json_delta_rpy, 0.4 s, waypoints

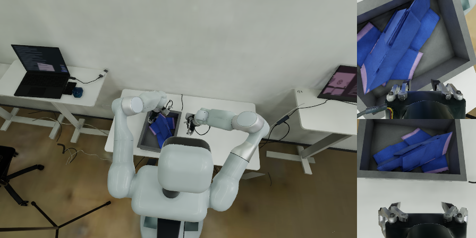R 505 -61 156, 15 29 -95, 99 -9 13, 91. L 525 213 134, -14 24 -96, -84 48 24, 46. Camera -128 -29 1466, 47 3 -88, 11 -99 2

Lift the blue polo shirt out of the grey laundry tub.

{"right": {"position": {"x": 0.2, "y": 0.0, "z": 0.1}}, "left": {"position": {"x": 18.7, "y": -2.7, "z": -18.4}, "rotation": {"roll": -0.6, "pitch": 5.7, "yaw": -13.7}, "grip": 0.34}}
